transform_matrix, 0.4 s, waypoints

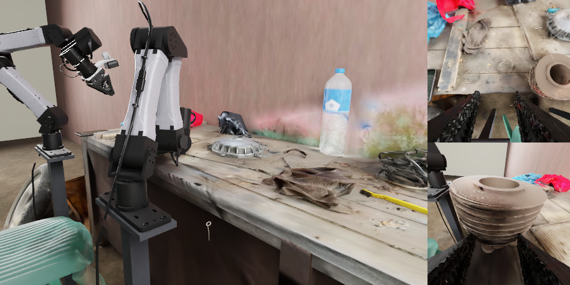R 241 -2 61, 11 98 -19, 99 -9 8, 58. L 192 238 219, 66 1 -75, -4 -100 -4, 49. Camera -254 -850 292, 65 72 -23, 75 -67 1
right matrix: -0.059 0.993 0.106 0.241 0.202 -0.092 0.975 -0.002 0.978 0.079 -0.195 0.061; gripper: 0.058
left matrix: 0.752 -0.035 0.659 0.192 -0.056 -0.998 0.010 0.238 0.657 -0.044 -0.752 0.219; gripper: 0.049

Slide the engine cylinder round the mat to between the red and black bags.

right matrix: -0.132 0.984 0.120 0.257 0.127 -0.104 0.987 0.033 0.983 0.146 -0.111 0.089; gripper: 0.057
left matrix: 0.612 0.102 0.784 0.175 0.054 -0.995 0.088 0.213 0.789 -0.012 -0.615 0.192
